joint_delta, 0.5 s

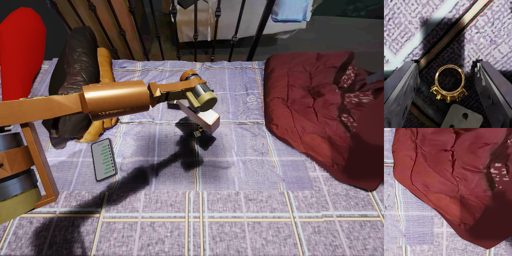R joints 158 -68 -64 -115 15 127 -4, 428 -460 327, 28 0 -96, 2 -100 1, 84. L joints -3 103 -26 -30 -38 59 -17, 463 -38 31, 8 -16 -98, -69 -72 6, 32. Camera 170 2 586, 45 0 -89, 0 -100 0

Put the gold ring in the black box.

R501502502502501501498500 L499502502509500493500499
